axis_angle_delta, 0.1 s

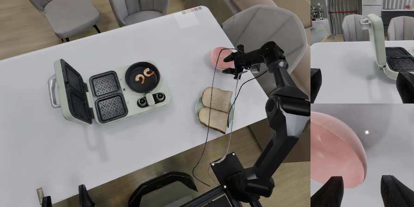R 482 -475 81, 43 24 -87, -84 45 -29, 39. L 184 286 197, 100 -4 -6, -4 -100 -5, 83. Camera 156 19 784, 34 -14 -93, -34 -94 2

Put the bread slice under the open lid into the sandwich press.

right position: -2.4 1.5 1.3; rotation: -0.60 0.33 0.73 10.6; gripper: 4.0
